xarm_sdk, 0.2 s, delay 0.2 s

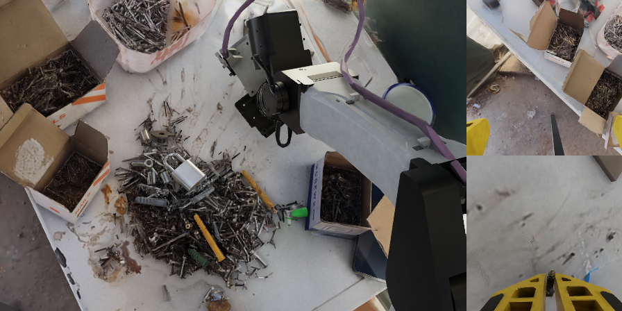R 399 -107 32, 46 -5 -89, 74 -53 41, 6. L 275 356 328, 51 2 -86, 2 -100 -1, 94. Camera -3 -7 718, 39 -9 -92, 27 -94 21
right.set_servo_cartesian([398.6, -106.8, 31.8, 155.1, -12.1, 60.1])
right.set_gripper_position(54)
left.set_servo_cartesian([275.2, 355.7, 327.7, -179.5, -30.7, 0.8])
left.set_gripper_position(848)

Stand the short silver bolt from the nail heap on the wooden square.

right.set_servo_cartesian([456.5, -90.8, 68.1, 155.6, -45.9, 44.7])
right.set_gripper_position(0)
left.set_servo_cartesian([275.1, 355.6, 327.8, -179.6, -30.7, 0.9])
left.set_gripper_position(850)
